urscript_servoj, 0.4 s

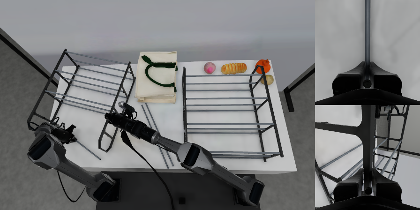R joints 59 153 -135 3 16 81, 326 329 179, 39 79 -47, 12 47 88, 15. L joints 50 126 -75 -7 47 -2, 246 573 26, 2 -15 -99, -84 53 -10, 7. Camera 18 7 1084, 38 8 -92, 2 -100 -8
servoj([1.0308, 2.6677, -2.3629, 0.0523, 0.2745, 1.4203]) # right
rq_move(217) # right
servoj([0.8707, 2.1960, -1.3104, -0.1273, 0.8240, -0.0324]) # left
rq_move(236) # left

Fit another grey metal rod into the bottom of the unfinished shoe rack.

servoj([1.0309, 2.6677, -2.3621, 0.0536, 0.2725, 1.4198]) # right
rq_move(255) # right
servoj([0.8750, 2.1977, -1.3113, -0.1286, 0.8055, -0.0472]) # left
rq_move(255) # left
